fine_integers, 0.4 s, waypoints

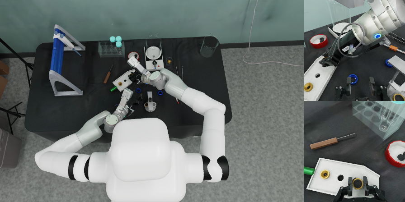R 555 105 43, 46 62 -64, 80 -59 0, 22. L 422 69 67, 79 -45 -41, -51 -86 -4, 38. Camera -42 -16 1229, 34 0 -94, 0 -100 0
55545,10500,4294,-22731,-11440,-10601,2158,42235,6899,6716,23424,-6779,15373,3786

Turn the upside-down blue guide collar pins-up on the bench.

53343,528,6718,-22038,-12230,-10357,1510,45061,6900,3615,23806,-3871,16923,4052
